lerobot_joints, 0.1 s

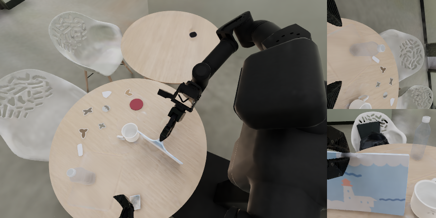R joints -53 -63 90 -125 -136 9 -17, 301 1 234, 17 78 -60, -9 -60 -80, 9. L joints 21 13 29 -154 -6 73 -49, 379 328 318, 78 -22 -59, -28 -96 -1, 95. Camera 191 231 969, 20 -45 -87, -91 -41 0
{"right_j1.pos": -52.6, "right_j2.pos": -63.4, "right_j3.pos": 90.4, "right_j4.pos": -125.1, "right_j5.pos": -136.0, "right_j6.pos": 9.2, "right_j7.pos": -16.7, "right_grip.pos": 9, "left_j1.pos": 21.0, "left_j2.pos": 12.9, "left_j3.pos": 29.2, "left_j4.pos": -154.2, "left_j5.pos": -6.2, "left_j6.pos": 73.3, "left_j7.pos": -49.1, "left_grip.pos": 100}

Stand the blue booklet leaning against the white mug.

{"right_j1.pos": -47.5, "right_j2.pos": -64.2, "right_j3.pos": 90.8, "right_j4.pos": -131.6, "right_j5.pos": -134.7, "right_j6.pos": -5.0, "right_j7.pos": -19.4, "right_grip.pos": 0, "left_j1.pos": 21.0, "left_j2.pos": 12.9, "left_j3.pos": 29.2, "left_j4.pos": -154.2, "left_j5.pos": -6.2, "left_j6.pos": 73.3, "left_j7.pos": -49.1, "left_grip.pos": 100}
